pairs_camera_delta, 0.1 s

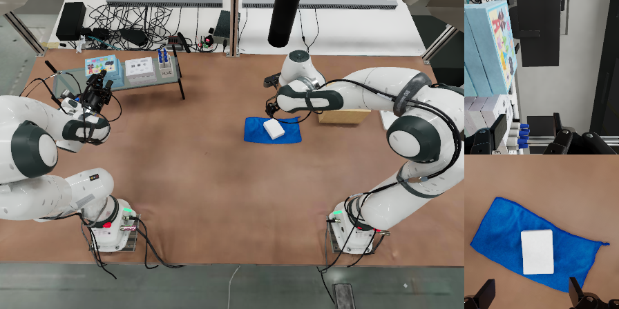R 220 -193 1172, -2 40 91, 90 -39 19, 88. L -530 -329 1060, 22 -89 40, 2 -40 -92, 60. Camera 1159, 2 -40 -91

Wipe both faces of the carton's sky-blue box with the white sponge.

R: position x=+0 y=+0 z=+0 rotation rx=-0.1 ry=+0.0 rz=+0.0 grip=+1 | L: position x=-1 y=-2 z=+3 rotation rx=-0.3 ry=+0.1 rz=+0.0 grip=+1
